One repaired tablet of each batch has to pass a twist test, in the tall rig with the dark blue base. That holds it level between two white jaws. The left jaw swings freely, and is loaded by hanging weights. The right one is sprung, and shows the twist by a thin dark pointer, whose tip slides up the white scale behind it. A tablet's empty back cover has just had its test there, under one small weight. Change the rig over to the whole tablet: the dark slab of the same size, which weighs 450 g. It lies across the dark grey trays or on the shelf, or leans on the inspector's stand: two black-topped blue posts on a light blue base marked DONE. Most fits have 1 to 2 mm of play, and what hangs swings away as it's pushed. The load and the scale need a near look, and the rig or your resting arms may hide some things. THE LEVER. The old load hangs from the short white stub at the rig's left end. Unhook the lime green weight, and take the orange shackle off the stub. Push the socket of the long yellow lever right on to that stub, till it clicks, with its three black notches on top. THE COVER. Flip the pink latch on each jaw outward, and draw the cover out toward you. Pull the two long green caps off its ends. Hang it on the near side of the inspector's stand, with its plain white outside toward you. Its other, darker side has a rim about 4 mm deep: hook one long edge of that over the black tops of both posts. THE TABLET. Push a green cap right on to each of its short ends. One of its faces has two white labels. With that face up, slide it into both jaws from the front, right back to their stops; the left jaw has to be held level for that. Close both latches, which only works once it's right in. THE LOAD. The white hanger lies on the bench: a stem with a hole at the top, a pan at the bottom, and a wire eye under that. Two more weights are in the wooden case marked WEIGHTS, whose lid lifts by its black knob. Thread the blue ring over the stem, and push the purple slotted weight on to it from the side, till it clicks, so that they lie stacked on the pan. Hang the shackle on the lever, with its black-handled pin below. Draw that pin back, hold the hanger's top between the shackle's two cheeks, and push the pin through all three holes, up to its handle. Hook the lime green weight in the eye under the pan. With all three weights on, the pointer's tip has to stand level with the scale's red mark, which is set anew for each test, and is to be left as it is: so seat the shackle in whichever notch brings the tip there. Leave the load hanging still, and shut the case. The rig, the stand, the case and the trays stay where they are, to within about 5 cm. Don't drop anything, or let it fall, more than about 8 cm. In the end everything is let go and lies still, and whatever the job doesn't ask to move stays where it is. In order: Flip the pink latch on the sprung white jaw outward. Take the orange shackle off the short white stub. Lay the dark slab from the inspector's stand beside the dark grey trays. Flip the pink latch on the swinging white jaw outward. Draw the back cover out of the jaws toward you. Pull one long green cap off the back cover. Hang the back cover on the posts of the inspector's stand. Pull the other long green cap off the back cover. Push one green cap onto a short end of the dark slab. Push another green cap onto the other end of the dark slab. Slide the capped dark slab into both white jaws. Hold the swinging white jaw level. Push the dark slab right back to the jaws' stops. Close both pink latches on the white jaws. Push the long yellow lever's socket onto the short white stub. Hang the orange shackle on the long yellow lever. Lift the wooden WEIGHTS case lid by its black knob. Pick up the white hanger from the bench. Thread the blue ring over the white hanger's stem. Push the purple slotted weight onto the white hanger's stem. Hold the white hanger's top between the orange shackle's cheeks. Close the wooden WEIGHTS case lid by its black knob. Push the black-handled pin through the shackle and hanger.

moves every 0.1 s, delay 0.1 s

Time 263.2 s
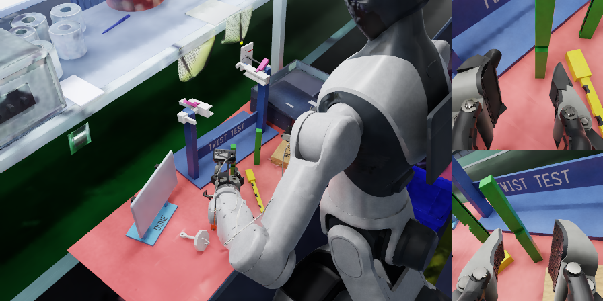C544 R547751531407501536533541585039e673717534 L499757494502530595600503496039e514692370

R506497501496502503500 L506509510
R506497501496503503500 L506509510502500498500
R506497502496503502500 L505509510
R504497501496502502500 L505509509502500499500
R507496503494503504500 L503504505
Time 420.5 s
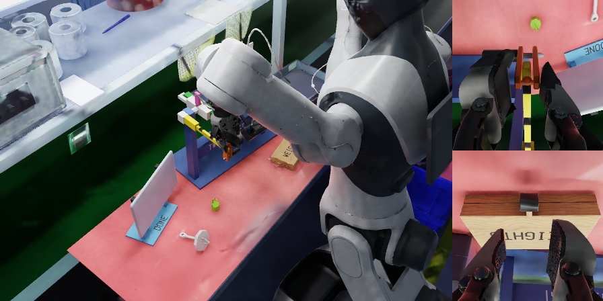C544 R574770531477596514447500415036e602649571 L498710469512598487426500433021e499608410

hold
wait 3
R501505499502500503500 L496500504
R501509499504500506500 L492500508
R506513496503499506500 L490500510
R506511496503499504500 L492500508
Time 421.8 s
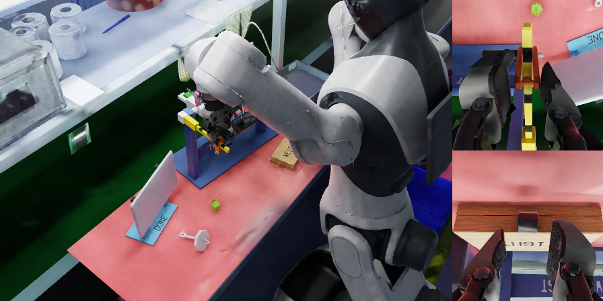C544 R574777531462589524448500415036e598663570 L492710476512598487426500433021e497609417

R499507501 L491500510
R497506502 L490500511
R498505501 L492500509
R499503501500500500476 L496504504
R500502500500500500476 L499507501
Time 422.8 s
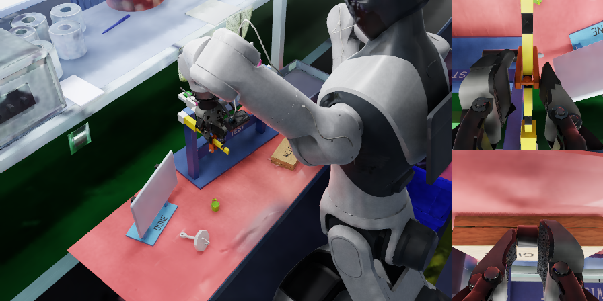C544 R574780531463590523448500415018e597665570 L487713481512598487426500433021e495611423

R496487502496501493500
R495487503496501494500 L500501500500500500518
R494486503496500493500 L500501500500500500518
R492484504496500493500 L500500500500500500514
R492484505496500493500
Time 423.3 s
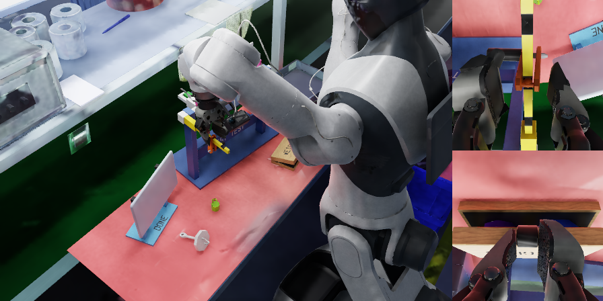C544 R573774531477596514448500414018e598650569 L487713481512598486426500433035e495611423

R493489504497500497500
R492490504498501498500
R491489505498501496500
R489487506498500496500
R488486506498500496500
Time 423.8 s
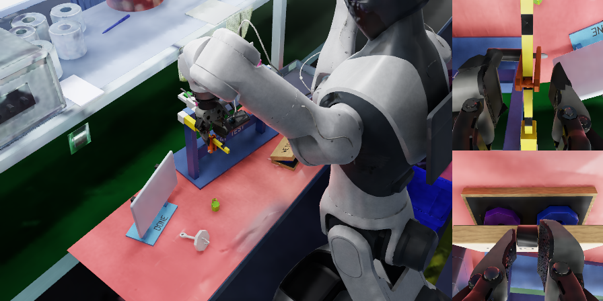C544 R571768533489599507448500415018e600640567 L487713481512598486426500433038e495610423

R489488506498500497500
R482483510498500498500 L498484498500497501508
R476479514498500498500 L496469497500493501508
R475482514 L496476496500491501535
R479489512502500503500 L497491494500491501532
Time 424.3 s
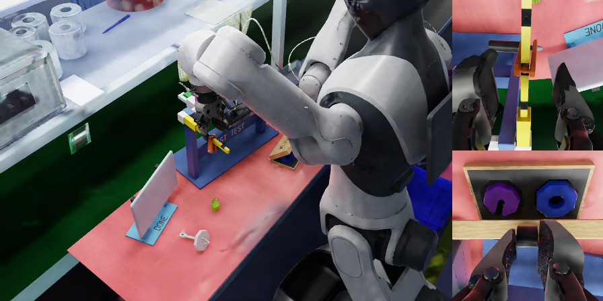C544 R565760537496600502448500415018e601632565 L487706480512598487430499428051e497608421

R482492510503500504500 L499498492500492501519
R482492511503500504500 L499498492501492501500
R482493511502500504500 L500498493500493500500
R483495510502500505500 L500498493500493500505
R483497510503500506500 L500499493500492501505
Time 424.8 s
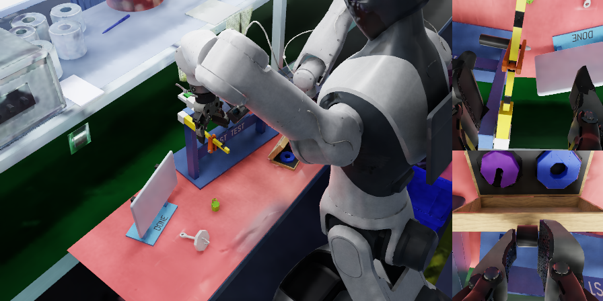C544 R559757540493600505448500415018e601629563 L486705477512599488440498420075e498607416

R483498510504501506500 L500499492500492501500
R485498509503501505500 L500499492500492500500
R489499507502500504500 L499498493500492500500
R488500507503500505500 L499499494500492500500e507494497
R487502508503500505500 L500500494500492501500e509491499
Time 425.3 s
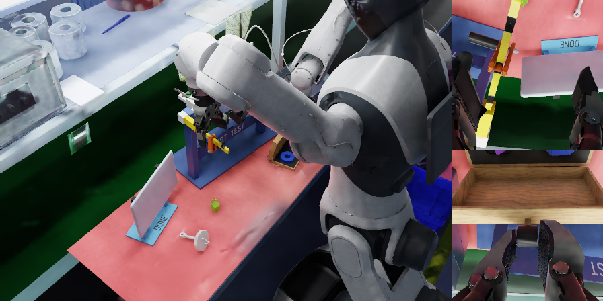C544 R551756545483598511448500415018e601630564 L486704474513599490454497411080e499607412

R487502508502500504500e500508505 L499500492499492501500
R487503508502500504500e500509505 L499500492499492500500
R490503506502501504500 L499500494500493500500
R491503506502501504500 L500501495500493501500e511490503
R490504507502501503500 L500502494500491500500e514486507
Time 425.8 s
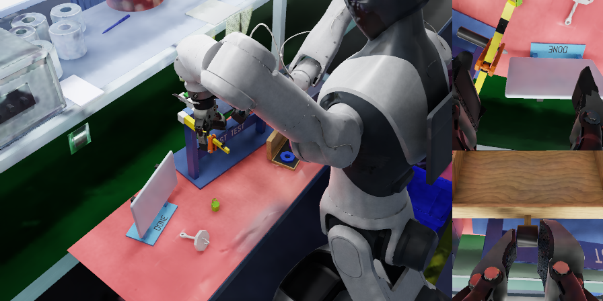C544 R545757549475596515448500414018e600633565 L486704471514599491466496406080e501605410

R488506508502501503500 L498502491498491501500
R488506508502500504500 L498502492498491501500
R492504505501500503500 L500501496499494500500
R497502503501500501519 L500503494500490500500e512489508
R499500501500500500519 L499505490499483500500e515487509
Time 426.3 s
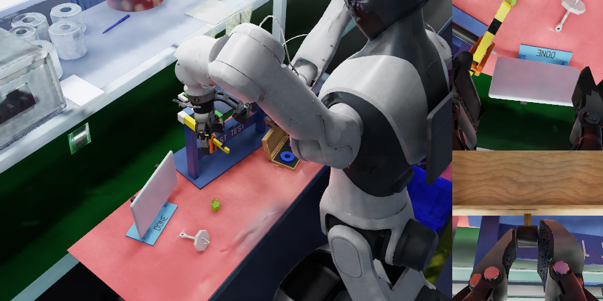C544 R540759552470594518448500415020e599636565 L486705468515599492481495402080e505602412

R500500501500500500513 L497505485497481501500
L498506487497481501500
R504498497499501499506 L500505491498486500500e510492509
R509497494498501497506 L501503494499491500500e514489515
R512496492497500496500 L499502493498492501500
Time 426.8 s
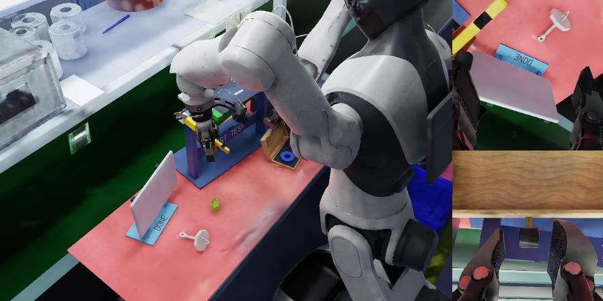C544 R541759551472594517448500415039e599635565 L486707464516598494510492401080e510598415

R511495493497500496500 L499503493499492500500
R511495494498500496500 L499503494499492500500e512492516
R510499494498500496512 L500502495499493500500e516490522
R510504493497500496512 L499502493498494501500
R510507493496501495507 L500502494499494500500
